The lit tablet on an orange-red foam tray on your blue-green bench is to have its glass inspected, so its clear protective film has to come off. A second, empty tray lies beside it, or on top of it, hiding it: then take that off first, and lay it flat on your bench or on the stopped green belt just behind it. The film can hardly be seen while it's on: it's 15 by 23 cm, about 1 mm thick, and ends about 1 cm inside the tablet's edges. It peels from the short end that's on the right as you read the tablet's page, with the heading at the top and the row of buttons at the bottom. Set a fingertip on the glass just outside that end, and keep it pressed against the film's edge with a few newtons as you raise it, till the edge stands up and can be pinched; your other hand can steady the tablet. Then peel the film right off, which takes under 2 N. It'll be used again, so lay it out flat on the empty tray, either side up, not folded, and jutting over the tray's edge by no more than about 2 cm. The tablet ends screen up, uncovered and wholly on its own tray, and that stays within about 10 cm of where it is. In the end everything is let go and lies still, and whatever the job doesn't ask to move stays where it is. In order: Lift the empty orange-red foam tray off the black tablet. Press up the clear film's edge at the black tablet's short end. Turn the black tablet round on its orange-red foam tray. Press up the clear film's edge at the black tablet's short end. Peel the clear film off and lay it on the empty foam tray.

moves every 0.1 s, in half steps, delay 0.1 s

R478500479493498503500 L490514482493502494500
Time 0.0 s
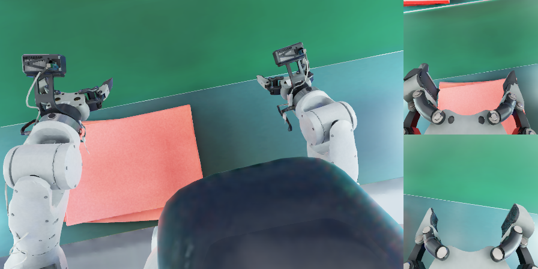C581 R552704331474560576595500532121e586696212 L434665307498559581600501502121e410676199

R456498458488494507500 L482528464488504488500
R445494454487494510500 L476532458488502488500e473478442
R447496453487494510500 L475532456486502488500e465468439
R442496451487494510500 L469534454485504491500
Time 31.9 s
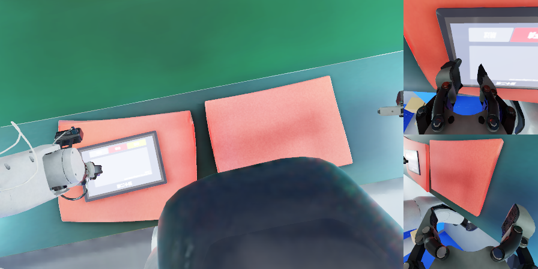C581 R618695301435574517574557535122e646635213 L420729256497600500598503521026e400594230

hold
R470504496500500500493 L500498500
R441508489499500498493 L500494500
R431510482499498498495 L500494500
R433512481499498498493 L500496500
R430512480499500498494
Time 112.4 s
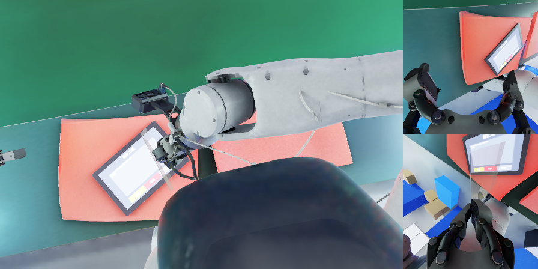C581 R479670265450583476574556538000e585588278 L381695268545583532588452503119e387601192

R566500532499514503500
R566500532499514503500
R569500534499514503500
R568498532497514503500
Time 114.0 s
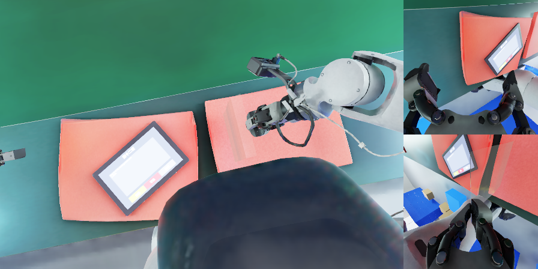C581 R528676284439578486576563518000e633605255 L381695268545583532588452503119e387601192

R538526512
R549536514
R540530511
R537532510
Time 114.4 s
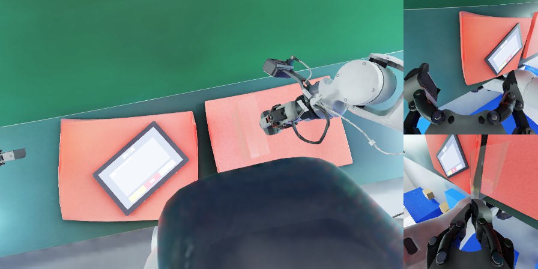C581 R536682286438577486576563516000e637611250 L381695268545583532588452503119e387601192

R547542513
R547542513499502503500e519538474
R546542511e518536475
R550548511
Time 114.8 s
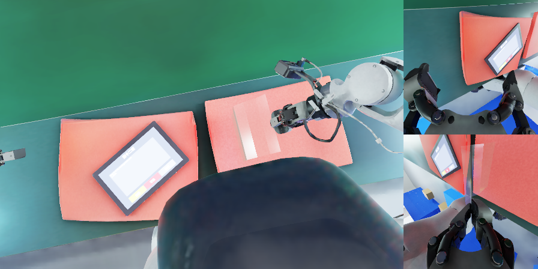C581 R544689288437577487575564518000e640616246 L381695268545583532588452503119e387601192

R550550511
R550550511
R555552511
R555554511
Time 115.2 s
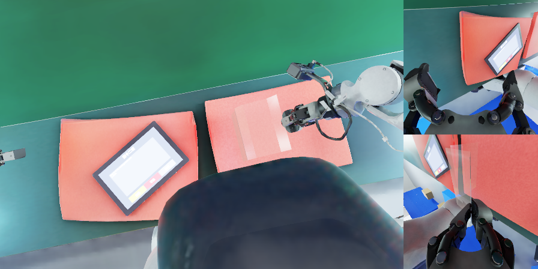C581 R554699290437576487574564518000e642621243 L381695268545583532588452503119e387601192

R554554509
R554554509
R554554509
R556554509497502499500
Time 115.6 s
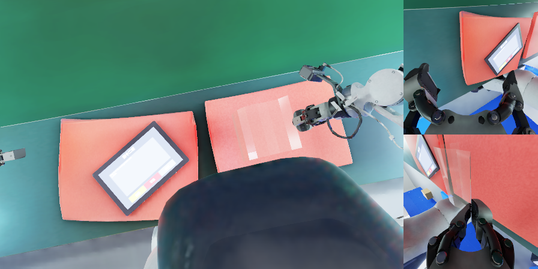C581 R564708292436576487574565518000e642623242 L381695268545583532588452503119e387601192

R557556510
R551552508
R546548506497502499500
R537542504
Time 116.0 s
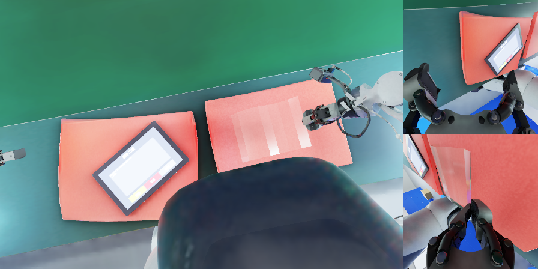C581 R573717294435575487573566517000e641623245 L381695268545583532588452503119e387601192

R534538503498502501500
R527530502
R522526501
R516520502
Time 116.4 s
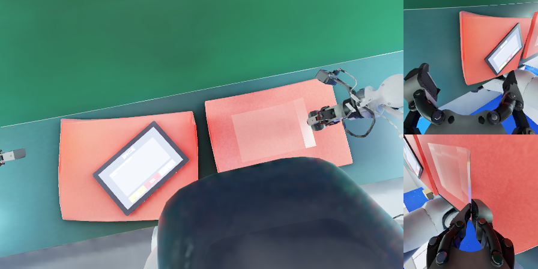C581 R578723295435575487573567516000e640623248 L381695268545583532588452503119e387601192

R513516501498500501500
R512514503
R512516503
R510514502500500500500
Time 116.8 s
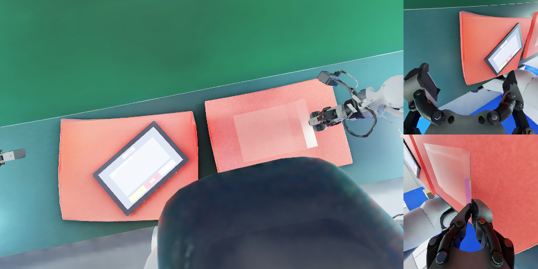C581 R579726295434574486572567516000e639623251 L381695268545583532588452503119e387601192

R510512502
R508508503
R505504502
hold
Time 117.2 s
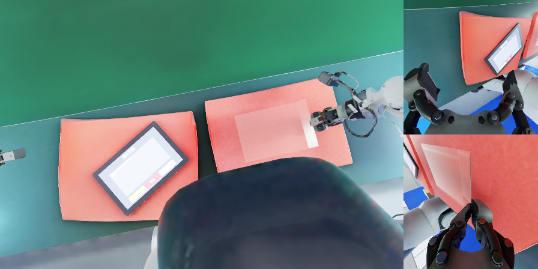C581 R580727295434574486572568516000e638623252 L381695268545583532588452503119e387601192

hold
R501498502500500500516
R499496503500500500516
R503492503500500500533
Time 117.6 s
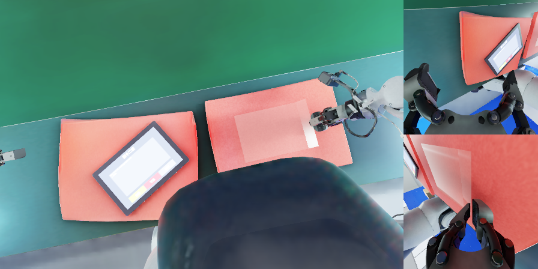C581 R580727295434574486572568516017e638623252 L381695268545583532588452503119e387601192

R510492502500500500523
R519488505499502498528
R527484506500502496517
R532460508503502492520
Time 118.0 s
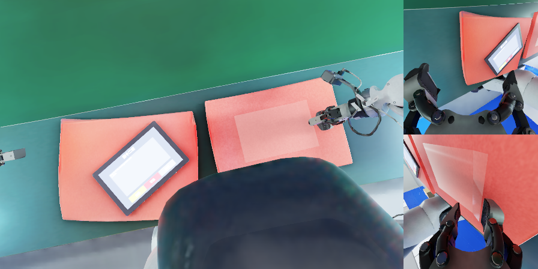C581 R585724296436576485574566516050e640624246 L381695268545583532588452503119e387601192

R532440508503500488513
R526414515505502487508
R522402517507502486500
R511400519510502489500
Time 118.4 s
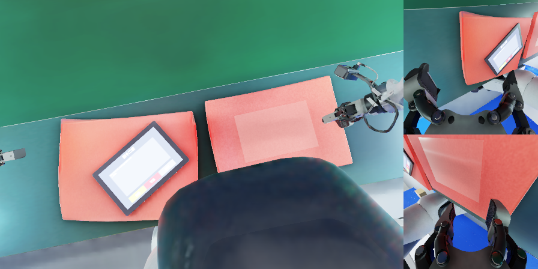C581 R592709296447583486582555516060e644630235 L381695268545583532588452503119e387601192

R505404517512502488500
R502442510508502494500
R496478506
hold
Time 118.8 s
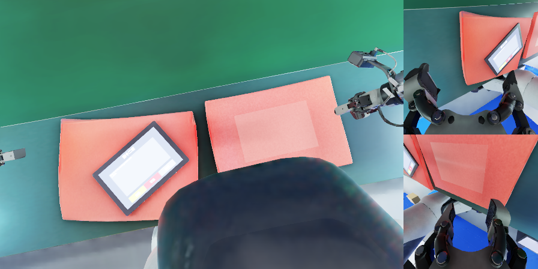C581 R592699298450586490584551518060e645636229 L381695268545583532588452503119e387601192

hold
hold
hold
hold
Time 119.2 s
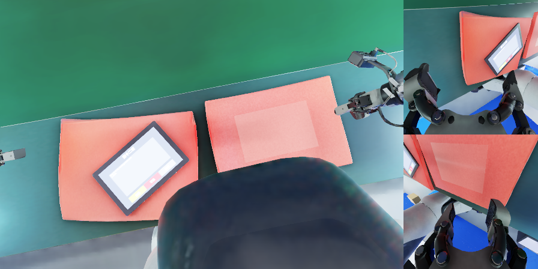C581 R592699298450586490584551518060e645636228 L381695268545583532588452503119e387601192

hold
hold
hold
hold
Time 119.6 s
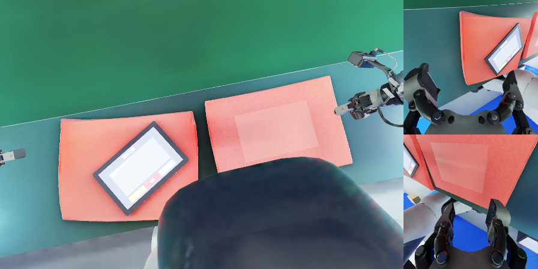C581 R592699298450586490584551518060e645636228 L381695268545583532588452503119e387601192

hold
hold
hold
hold
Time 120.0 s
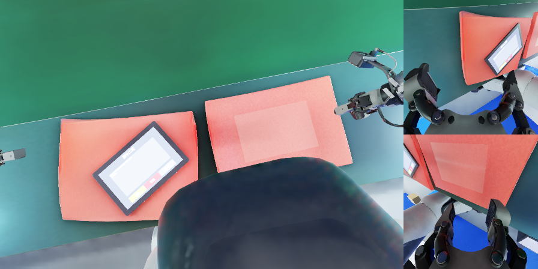C581 R592699298450586490584551518060e645636228 L381695268545583532588452503119e387601192

done
